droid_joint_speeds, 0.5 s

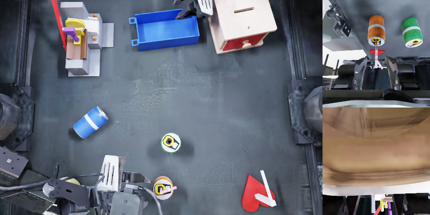R joints -50 25 9 50 44 -89, 306 -55 66, -9 62 -78, -99 -11 3, 37. L joints -31 0 27 40 26 -55, -194 43 163, -10 -69 -71, 99 -13 0, 38. Camera -108 3 744, 18 0 -98, -2 -100 0

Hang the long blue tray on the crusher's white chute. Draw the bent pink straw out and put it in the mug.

[0.00, 0.00, 0.00, 0.00, 0.00, 0.00, 0.41, 0.00, 0.00, 0.00, 0.00, 0.00, 0.00, 0.40]
